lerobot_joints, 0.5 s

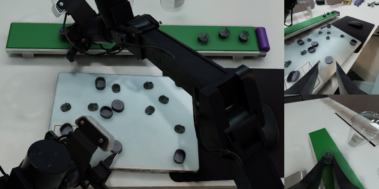R joints 32 148 128 -15 -23 -18, 531 128 64, 39 74 -55, 88 -47 -1, 23. L joints -52 77 24 23 -7 -2, 238 30 72, 60 -60 -53, -71 -71 1, 42. Camera -2 -4 724, 48 -5 -87, -2 -100 5
{"right_j1.pos": 32.5, "right_j2.pos": 148.1, "right_j3.pos": 127.6, "right_j4.pos": -15.2, "right_j5.pos": -22.8, "right_j6.pos": -17.5, "right_grip.pos": 26, "left_j1.pos": -52.4, "left_j2.pos": 77.4, "left_j3.pos": 23.7, "left_j4.pos": 23.4, "left_j5.pos": -6.5, "left_j6.pos": -2.2, "left_grip.pos": 48}

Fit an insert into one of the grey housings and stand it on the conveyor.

{"right_j1.pos": 32.6, "right_j2.pos": 148.7, "right_j3.pos": 125.6, "right_j4.pos": -11.8, "right_j5.pos": -21.3, "right_j6.pos": -16.7, "right_grip.pos": 44, "left_j1.pos": -52.4, "left_j2.pos": 77.4, "left_j3.pos": 23.6, "left_j4.pos": 23.5, "left_j5.pos": -6.5, "left_j6.pos": -2.3, "left_grip.pos": 49}
